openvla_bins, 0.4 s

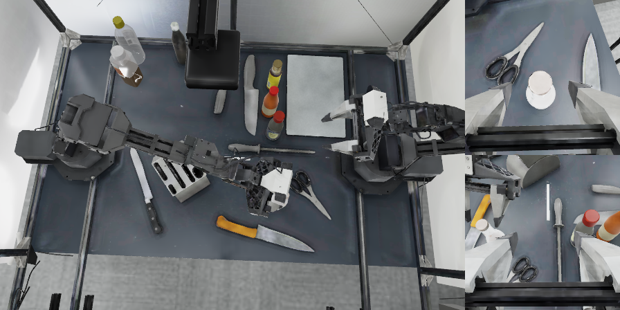R 229 -54 781, -81 12 57, 4 -96 26, 62. L 128 106 872, 68 36 64, -25 93 -25, 61. Camera 1037, 0 -26 -96

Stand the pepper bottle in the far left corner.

128 128 128 128 128 128 255 135 131 134 128 128 128 255
